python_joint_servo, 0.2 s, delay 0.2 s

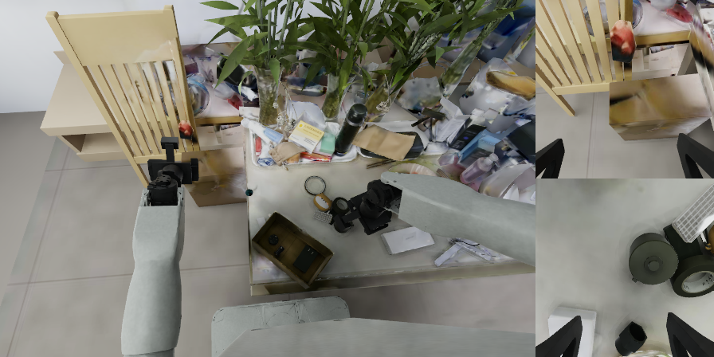R joints -29 -59 71 105 26 -29 65, 378 -260 544, -5 -2 -100, 95 30 -6, 65. L joints -6 9 0 -98 1 41 0, 596 288 611, 78 8 -62, -1 -99 -14, 89. Torso joints -445. Base. Head -6 63. Camera 162 52 1324, 44 -5 -90, -10 -100 1
right.servo_j([-0.505, -1.029, 1.242, 1.836, 0.453, -0.513, 1.133])
right.gripper.move(0.065)
left.servo_j([-0.102, 0.151, -0.002, -1.706, 0.009, 0.711, -0.007])
left.gripper.move(0.089)
torso.move(-0.445)
base.move(0.000, 0.000, 0.000)
head.move(-0.102, 1.107)

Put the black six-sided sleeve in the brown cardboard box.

right.servo_j([-0.437, -1.105, 1.122, 1.701, 0.265, -0.513, 0.978])
right.gripper.move(0.068)
